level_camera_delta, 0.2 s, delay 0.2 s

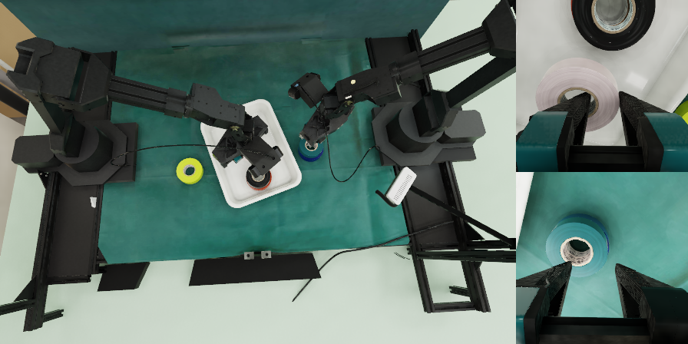R 166 727 319, -7 100 -1, 75 6 66, 42. L -49 735 269, 1 100 -1, -75 0 -66, 26. Camera 807, -1 96 28, 100 1 0

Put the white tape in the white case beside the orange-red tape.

R501505500500500499499 L499509501501500501474
